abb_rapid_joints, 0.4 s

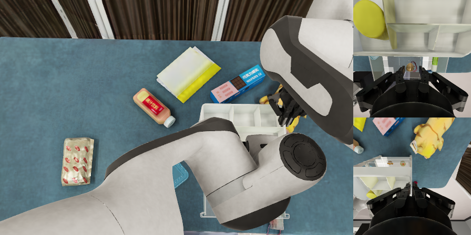R joints 13 1 -14 -123 -2 103 -50, 445 -267 241, -35 -2 -94, 7 -100 0, 5. L joints -24 5 -33 -132 1 135 -108, 271 -183 172, -4 1 -100, 8 -100 -1, 44. Camera 184 -22 852, 37 4 -93, 9 -100 -1
T_ROB_R: MoveAbsJ [12.7,0.6,-14.2,-123.1,-1.5,103.4,-49.8], vmax, fine, tool0;
T_ROB_R: g_MoveTo 4.9;
T_ROB_L: MoveAbsJ [-24.5,4.7,-33.0,-132.4,1.4,135.1,-108.1], vmax, fine, tool0;
T_ROB_L: g_MoveTo 43.8;

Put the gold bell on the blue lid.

T_ROB_R: g_MoveTo 0.0;
T_ROB_L: MoveAbsJ [-24.8,6.4,-32.6,-134.5,4.4,139.7,-110.2], vmax, fine, tool0;
T_ROB_L: g_MoveTo 43.9;
